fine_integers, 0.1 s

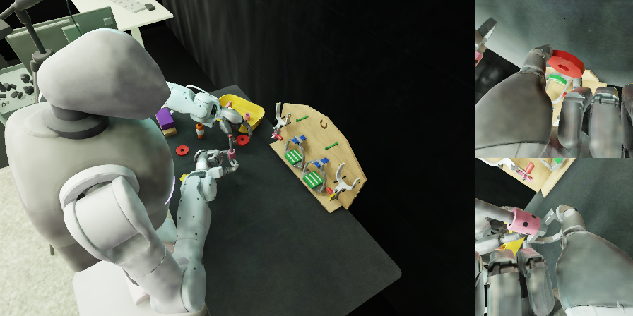R 407 38 99, 100 1 -7, 0 -100 -9, 65, tips -58 -60 202, -56 -139 201, -27 -79 96, -7 -82 91, 12 -87 82. L 510 132 63, 6 -47 -88, 99 10 2, 52, tips -55 65 197, -57 132 198, -26 79 97, -7 82 92, 11 86 82. Camera 86 -554 926, 32 54 -78, 86 -51 0
40728,3765,9865,-22490,899,-20956,6454,-5758,-5974,20174,-5635,-13865,20117,-2708,-7866,9593,-668,-8185,9137,1240,-8700,8220,51032,13180,6257,18353,20191,-4427,5227,-5511,6545,19687,-5688,13204,19765,-2647,7868,9659,-700,8157,9183,1137,8602,8221

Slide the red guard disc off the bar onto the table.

40725,3766,9863,-22483,883,-20939,2136,-5770,-5939,20175,-5611,-13812,20120,-2708,-7866,9593,-668,-8185,9138,1240,-8700,8220,50729,14854,2732,17070,21329,-4146,815,-5511,6544,19688,-5687,13202,19765,-2640,7857,9675,-700,8157,9183,1132,8612,8212
